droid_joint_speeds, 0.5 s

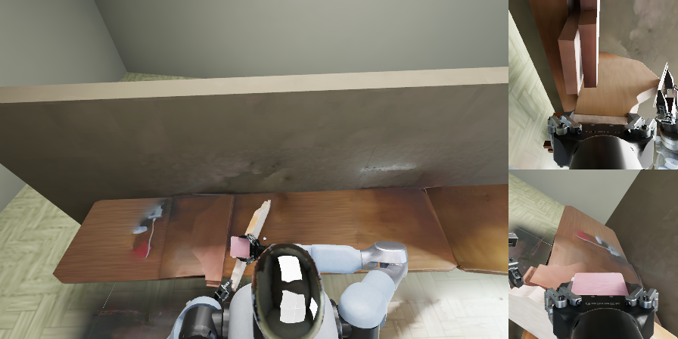R joints -9 48 -64 117 19 -17 4, 351 148 201, 33 84 -44, 86 -9 50, 91. L joints 91 -51 -7 -76 -96 18 62, 242 170 44, 69 -72 2, 1 4 100, 87. Camera -85 52 1346, 62 0 -79, -3 -100 -2

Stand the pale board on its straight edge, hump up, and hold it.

[-0.09, -0.03, 0.22, -0.20, 0.59, 0.28, -0.37, 0.52, 0.00, 0.00, 0.00, 0.00, 0.00, 0.00, 0.00, 0.55]
